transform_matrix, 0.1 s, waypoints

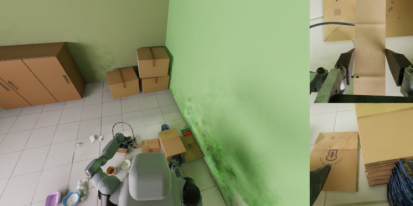R 305 -200 249, 81 13 -57, 15 -99 -2, 101. L 490 161 144, 4 -50 -86, -100 2 -6, 43. Camera -73 -1 1545, 66 -4 -75, -4 -100 3
right matrix: 0.569 0.149 0.809 0.305 0.067 -0.989 0.134 -0.200 0.820 -0.022 -0.572 0.249; gripper: 0.101
left matrix: -0.042 -0.998 0.040 0.490 -0.865 0.016 -0.501 0.161 0.500 -0.055 -0.864 0.144; gripper: 0.043

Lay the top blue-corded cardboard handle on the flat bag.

left matrix: -0.055 -0.998 0.033 0.494 -0.863 0.031 -0.504 0.098 0.502 -0.056 -0.863 0.134; gripper: 0.036
